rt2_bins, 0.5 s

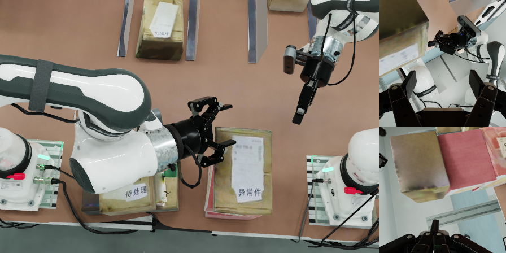R 88 -295 291, -92 37 -15, 5 -25 -97, 0. L 24 -104 419, 43 -78 -45, 84 16 52, 79. Camera -231 -14 1160, 31 0 -95, 4 -100 1

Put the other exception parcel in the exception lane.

0 84 143 139 150 150 129 255 96 151 121 139 128 121 30
